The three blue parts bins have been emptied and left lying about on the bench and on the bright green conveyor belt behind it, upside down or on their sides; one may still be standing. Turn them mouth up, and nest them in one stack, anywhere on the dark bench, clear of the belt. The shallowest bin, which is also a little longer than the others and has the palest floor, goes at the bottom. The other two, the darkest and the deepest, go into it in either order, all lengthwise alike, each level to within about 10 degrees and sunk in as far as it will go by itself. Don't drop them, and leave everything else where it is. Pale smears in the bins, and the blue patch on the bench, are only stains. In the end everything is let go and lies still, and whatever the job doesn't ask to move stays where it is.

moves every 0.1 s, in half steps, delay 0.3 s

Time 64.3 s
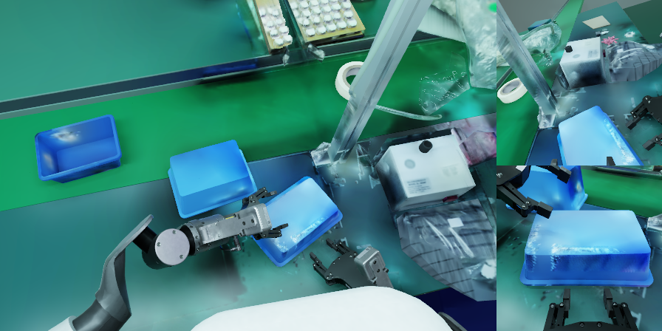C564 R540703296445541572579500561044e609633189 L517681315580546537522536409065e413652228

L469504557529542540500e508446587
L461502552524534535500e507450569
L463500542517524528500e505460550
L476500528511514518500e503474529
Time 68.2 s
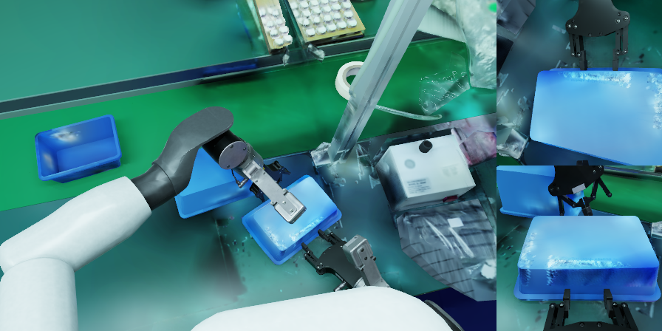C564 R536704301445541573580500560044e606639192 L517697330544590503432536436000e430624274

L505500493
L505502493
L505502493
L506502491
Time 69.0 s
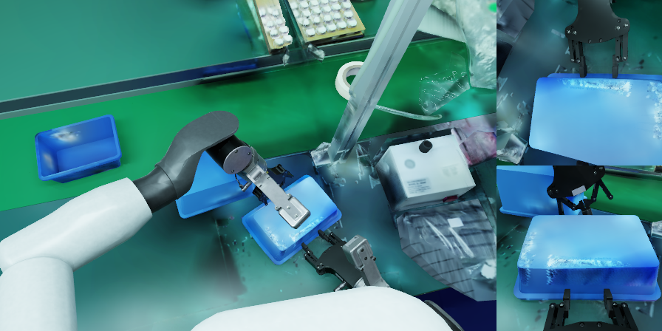C564 R536704301445541573580500560044e606639192 L519697328544590504432536436000e430624274

L500500500500500500500
hold
hold
hold
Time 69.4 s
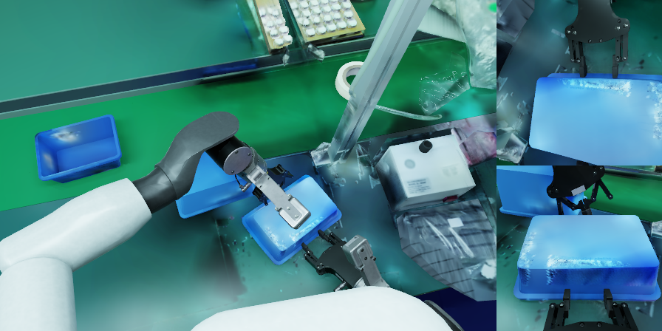C564 R536704301445541573580500560044e606639192 L519697327544590504432536436000e430624274

hold
L505502493
L511504486498502498500
R500500498 L514494482
R503500496 L516482479
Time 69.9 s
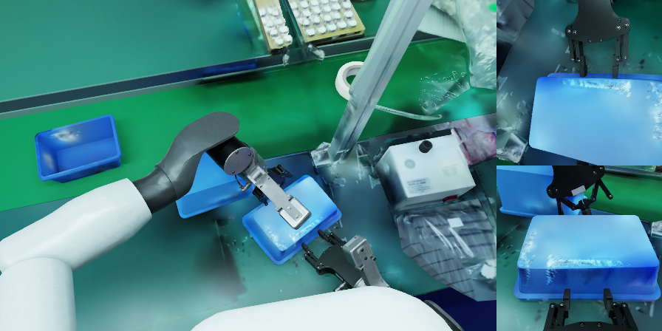C564 R536704301445541573580500560044e606639192 L519697328543590505432536436000e430624274

R503500496 L517480477
R503500496 L519480477
R503500496 L519478477
L519480477
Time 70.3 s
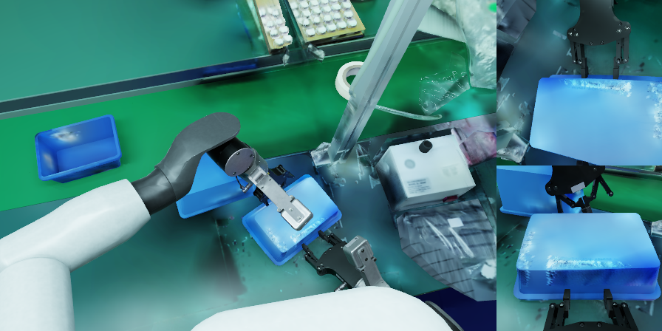C564 R536705301445541573580500560044e607638192 L520694326544590505432536436000e429623274

R502498498 L517478477e497480506
R503496496 L517476475e497476507
R502496498 L514482478
R502496498 L512484480
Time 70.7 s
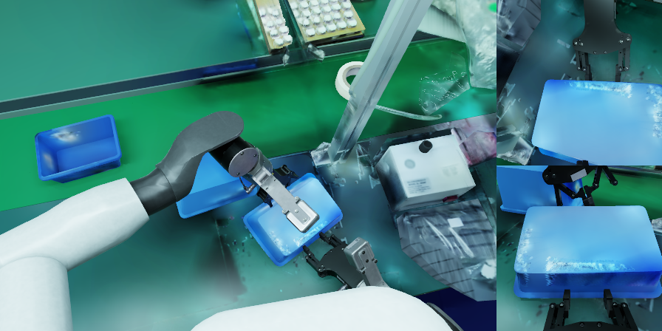C564 R537705300446542573580500560044e607638191 L522690324544590504433536436000e428621274

R502494498 L512482478
R502494498 L512482480
R502494500 L512486482
R502494500 L511486484
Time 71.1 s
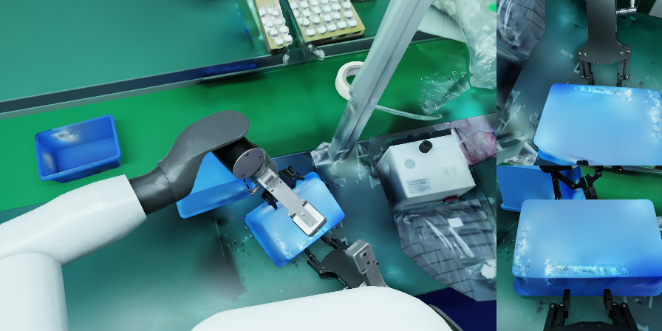C564 R537705299446542573580500560044e607637191 L524686321544590504432537436000e428618275

R502494500 L511486484e501480506
R502494500 L511488486e501478506
R500494498 L506492489
R500496498 L509492487
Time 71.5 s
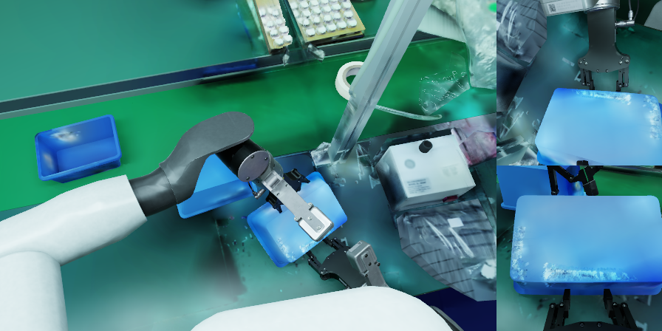C564 R538705298446542573580500560044e607636190 L526683318545589503432536436000e428617275

L508492489
R502500498 L508492491
R503500496 L505492493
R503500496 L505492495
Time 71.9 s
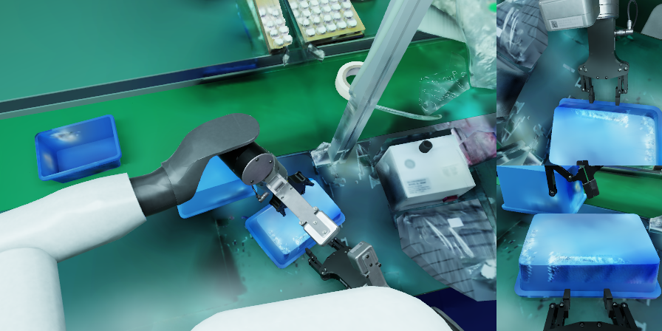C564 R538705298445541573580500560044e607636190 L527682316544589503432536436000e428615276

L505492497e501484504
R502500498 L505494495e501482504
L505494495
R502500498 L505496493
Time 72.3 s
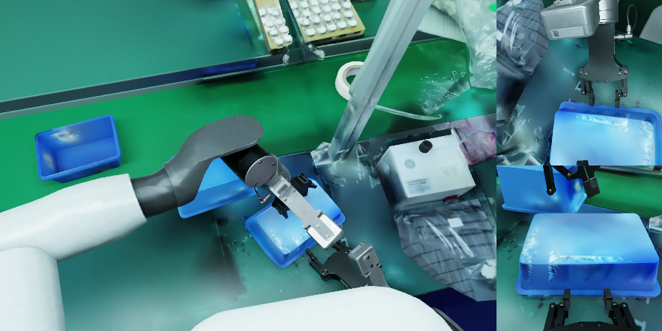C564 R538705298445541573580500560044e607636190 L529680314545589503432536436000e428614276

R503500496 L505494493
L505494493
L507494493
R502500498 L507494493
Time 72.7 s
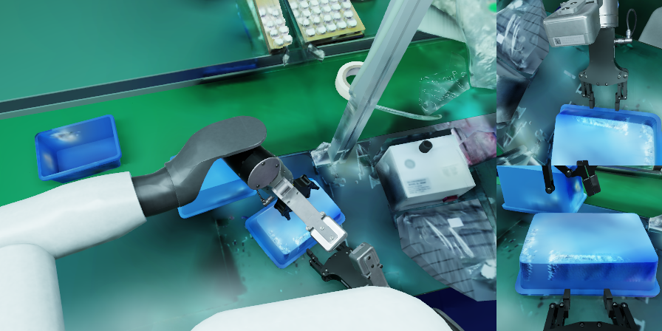C564 R539705298445541573580500560044e608635190 L529680313544590503432536436000e428612277

L507494495
L505496497
L502496498
hold
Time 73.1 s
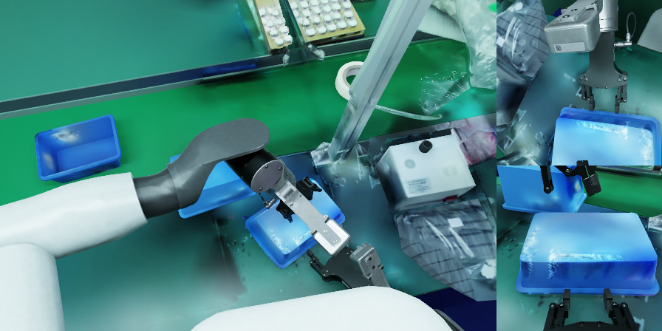C564 R539705297445541573580500560044e608635190 L530679312544590503432536436000e428612277

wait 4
L500454500
L500410500
L501430506
L499478506
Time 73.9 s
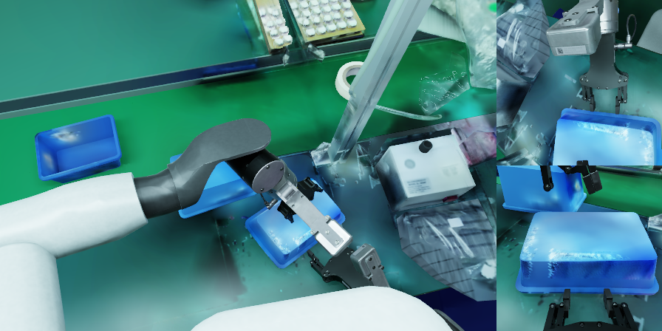C564 R539705297445541573580500560044e608635190 L531677311544590503432536436000e428611277

hold
hold
L497510514e502510500
L491534545503500496500e505534497
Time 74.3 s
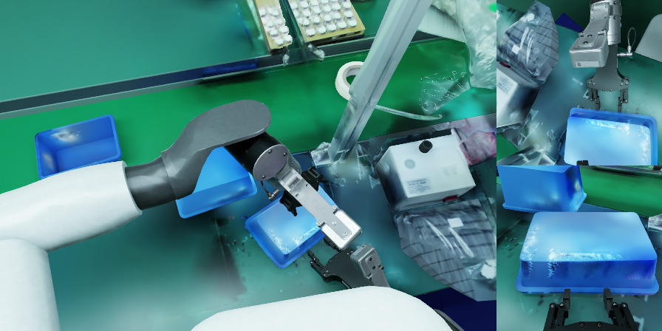C564 R539705297445541573580500560044e608635190 L531667311545589503432536437000e428608277

L479570575503500494500e510564492
L459610584e513584484
L444634567496498501500e516588479
L441632540493500503500e517576477
L459594514493500503500e512550482
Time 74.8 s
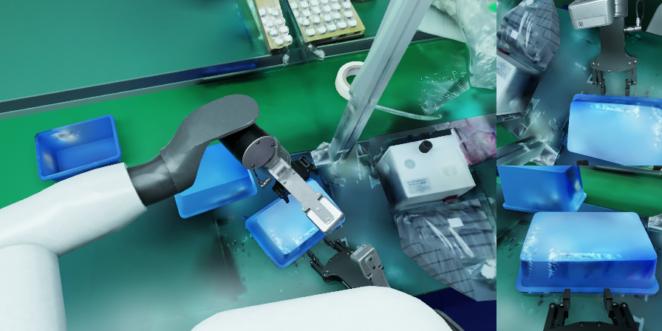C564 R539705297445541573580500560044e608635190 L526679325546589506432539439000e429616276

L483542503e506522491
L502508498
hold
hold
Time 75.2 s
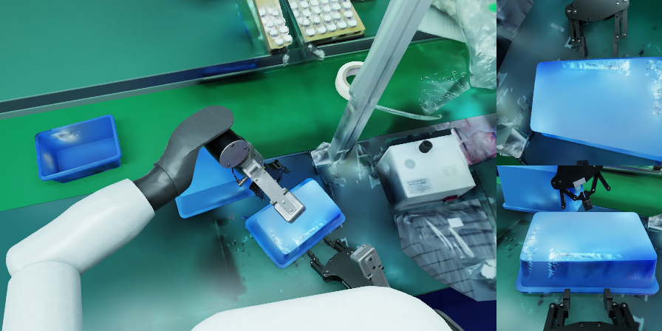C564 R539705297445541573580500560044e608635190 L517698330544590503431536437000e431627273

hold
R497500504 L503502496
R495500507500502500500 L503504496
R494500509 L505504495
R495498507 L503504494
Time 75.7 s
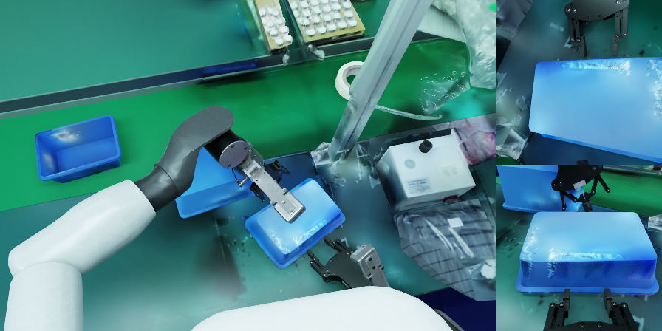C564 R539705297445541573580500560044e608635190 L517698330544590503431536437000e432628273

R497498506 L505504493
L505506493e497488506
L503506494e497486506
L501502496
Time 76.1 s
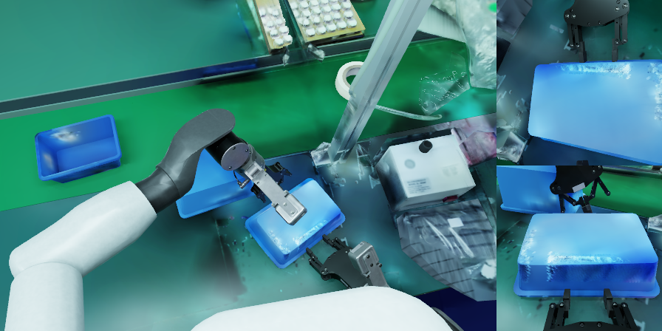C564 R538705298446541573580500560044e607636190 L518699329544590503431536437000e432628273

L503500494
L503498494
L501500494
L503500493
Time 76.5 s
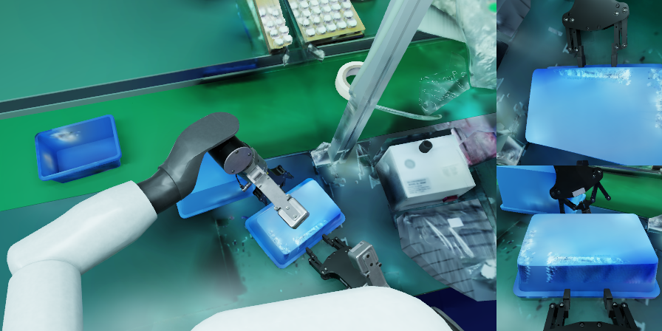C564 R538705299446541573580500559044e607636190 L519699328544590503431536437000e432627273

L503502493
L503502493
L503502493e497488504
L503502493e497488504
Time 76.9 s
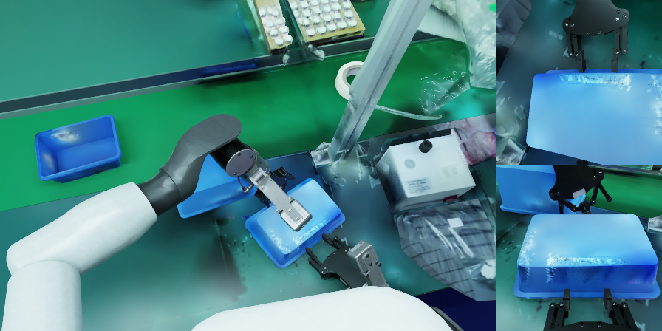C564 R538705299446541573580500559044e607636190 L520699327544590503431536437000e431626273

L502502490
L504502489
L500500500500500500500
hold
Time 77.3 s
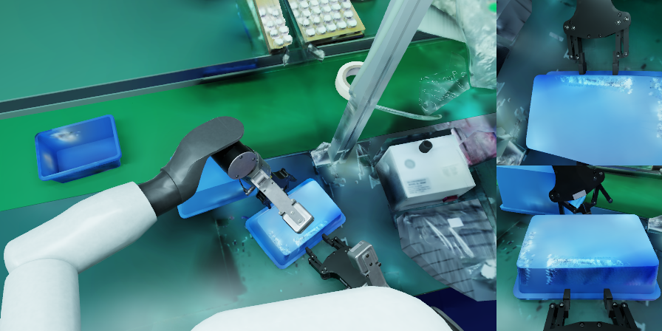C564 R538705299446541573580500559044e607636190 L521699326544590504431536437000e431625274

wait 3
L506502491
L510504482500502500500
L512492478
L515484476
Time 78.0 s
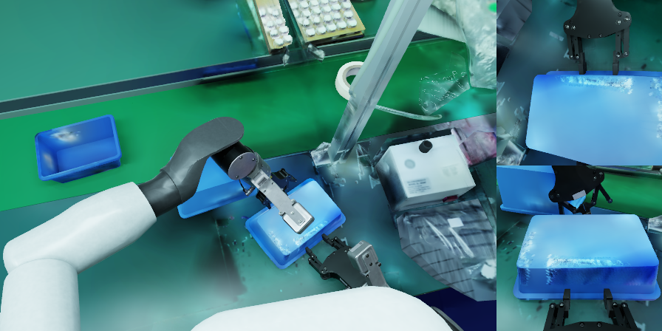C564 R538705299446541573580500559044e607636190 L521699326544590504432536437000e431625274

L517482477
L517482475
R500500500 L519482473
L519482473496504497500
